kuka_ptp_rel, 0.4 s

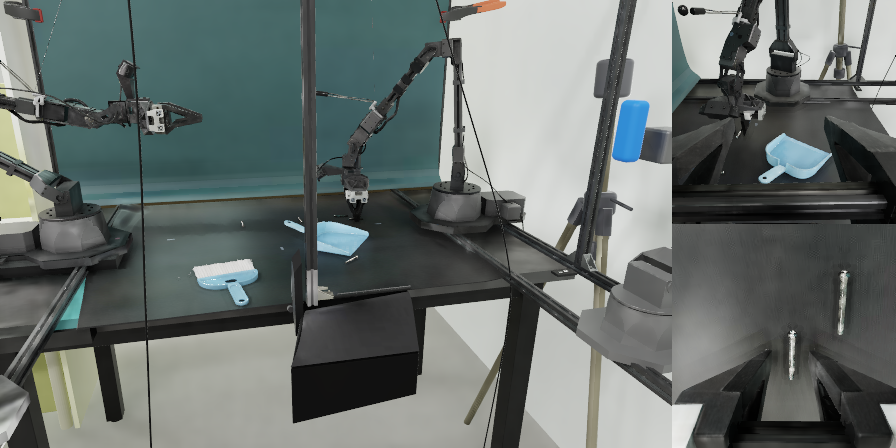R joints -27 6 46 2 39 -19, 127 -226 13, -1 0 -100, 99 -17 -1, 26. L joints 1 -55 68 -1 -12 -1, 0 179 309, 1 -100 0, -100 -1 3, 65. Camera -1128 133 425, 92 -22 -32, -23 -97 0

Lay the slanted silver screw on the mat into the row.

R: PTP_REL {A1 -0.49, A2 -0.03, A3 0.07, A4 -0.19, A5 -0.13, A6 0.00}
R: GRIP(0.4)
